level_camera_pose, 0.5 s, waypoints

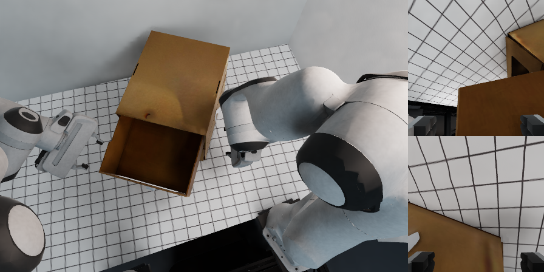R 87 883 322, -48 87 14, 5 18 -98, 78. L -357 784 242, 67 71 -21, 50 -22 84, 77. Camera 998, 0 93 36, 100 0 0
R522721330452587514505518402078 L411696311567571479550478584077

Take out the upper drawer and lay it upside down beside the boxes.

R513717313451585520480512403078 L414704316582554480534482592078
